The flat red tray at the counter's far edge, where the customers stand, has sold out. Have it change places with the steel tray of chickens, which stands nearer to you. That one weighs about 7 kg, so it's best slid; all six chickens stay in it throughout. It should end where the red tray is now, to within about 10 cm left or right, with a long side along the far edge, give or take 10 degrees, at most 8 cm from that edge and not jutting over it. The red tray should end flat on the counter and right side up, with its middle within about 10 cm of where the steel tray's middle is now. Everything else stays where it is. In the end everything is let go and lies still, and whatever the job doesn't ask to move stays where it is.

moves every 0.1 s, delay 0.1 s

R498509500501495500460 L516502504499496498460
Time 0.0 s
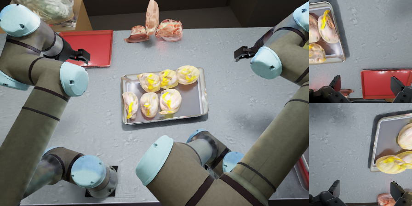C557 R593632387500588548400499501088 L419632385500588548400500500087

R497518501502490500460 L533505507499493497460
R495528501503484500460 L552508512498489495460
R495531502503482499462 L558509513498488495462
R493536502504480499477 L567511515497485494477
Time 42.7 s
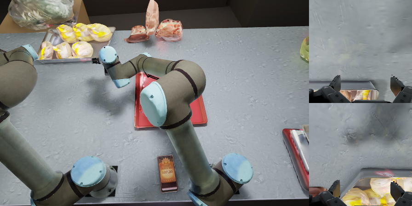C557 R422693451467571562406484469088 L308693439499588547400501497087

done
